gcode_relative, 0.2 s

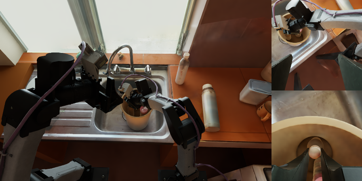R 381 36 33, 30 66 -69, 92 -39 3, 20. L 203 70 421, 58 -63 -51, -60 -76 25, 84. Camera -81 -29 872, 55 4 -83, 4 -100 -2

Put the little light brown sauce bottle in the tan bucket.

T1 G91 G1 X1.5 Y1.9 Z-3.1 A-0.2 B0.3 C-0.3 S0.0
T2 G91 G1 X0.0 Y0.0 Z0.0 A0.0 B0.0 C0.0 S84.1
